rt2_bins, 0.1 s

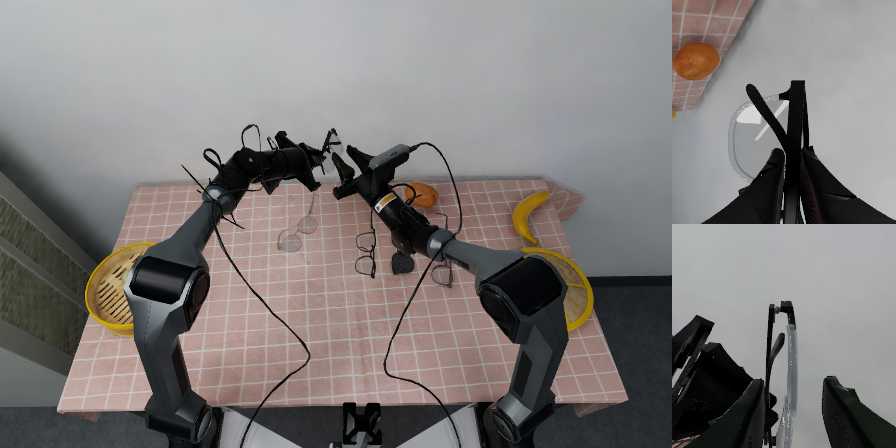R 477 1 293, 82 57 11, 57 -82 -3, 31. L 509 58 254, 62 -60 -51, 78 53 32, 10. Camera -121 19 923, 56 0 -83, -1 -100 -1

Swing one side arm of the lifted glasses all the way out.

0 130 129 128 128 128 128 173 128 128 128 128 128 128 243
